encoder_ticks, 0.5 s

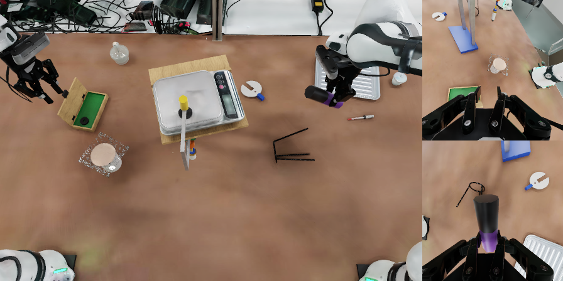R joints -28 25 44 -106 -8 113 -80, 551 -370 182, -24 11 -97, 96 19 -21, 40. L joints -40 26 57 -103 -37 84 129, 504 510 242, -38 -43 -82, -92 27 29, 45. Camera 3 0 1023, 42 2 -91, 3 -100 -1
1734,2328,2551,838,1954,3337,1132,40,1589,2339,2694,881,1630,2999,3517,45

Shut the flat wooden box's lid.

1799,2406,2473,923,1834,3352,1196,0,1756,2436,2632,954,1495,2963,3633,45
